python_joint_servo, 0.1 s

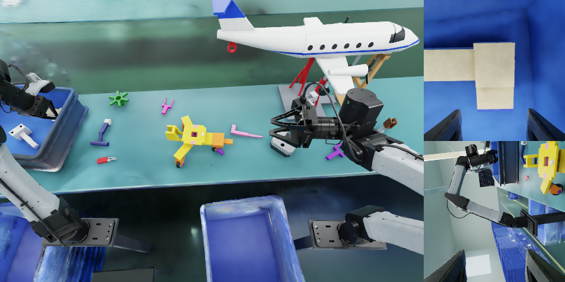R joints 19 67 34 17 -64 79, 231 -162 234, 11 99 -12, -8 -11 -99, 48. L joints 31 118 98 -66 11 43, 373 583 85, 17 -13 -98, -22 -97 9, 52. Camera -85 -3 714, 49 1 -87, 1 -100 -1
right.servo_j([0.328, 1.167, 0.585, 0.298, -1.117, 1.383])
right.gripper.move(0.048)
left.servo_j([0.533, 2.061, 1.718, -1.148, 0.197, 0.745])
left.gripper.move(0.052)

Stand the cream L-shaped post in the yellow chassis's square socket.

right.gripper.move(0.049)
left.servo_j([0.531, 2.067, 1.728, -1.155, 0.189, 0.746])
left.gripper.move(0.051)
